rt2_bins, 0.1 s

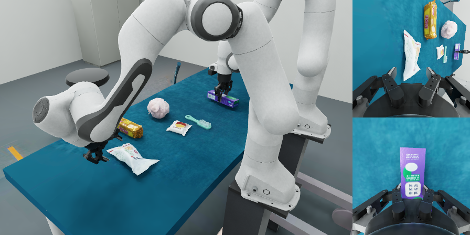R 400 -222 41, -1 -2 -100, -14 -99 2, 45. L 436 532 129, 4 -62 -78, -7 -78 62, 76. Camera -198 980 712, 52 -68 -52, -79 -61 0

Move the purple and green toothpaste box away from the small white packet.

0 128 128 128 128 128 128 237 128 128 128 128 128 128 27
